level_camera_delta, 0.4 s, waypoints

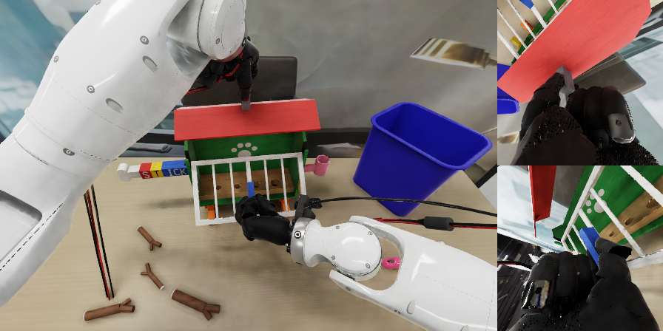R 5 448 316, -7 35 93, 100 3 7, 11, tips -14 -142 199, -12 -155 192, -21 -125 110, -6 -125 109, 8 -117 98. L -8 244 449, 27 96 2, -11 0 99, 22, tips -11 126 205, -3 156 196, -19 123 108, -9 124 94, 8 116 92. Camera 612, 0 72 69, 100 0 0

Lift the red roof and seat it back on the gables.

R500500500500500500489t500500500i500500500 L498512498500499501478t500500500i500500500r500500500
